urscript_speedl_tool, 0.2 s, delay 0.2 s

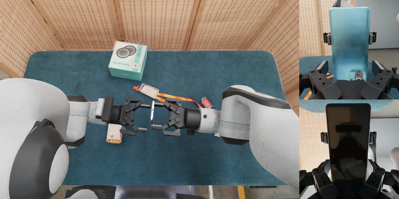R 21 655 197, -99 0 11, -11 0 -99, 72. L -6 704 200, 99 0 -11, -11 1 -99, 85. Camera 908, 0 93 37, 100 0 0

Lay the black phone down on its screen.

speedl(in_tool([0.000, 0.000, 0.000, 0.00, 0.00, 0.00]), a=5) # right
rq_move(159) # right
speedl(in_tool([0.001, 0.001, 0.028, 0.00, 0.00, 0.00]), a=5) # left
rq_move(0) # left
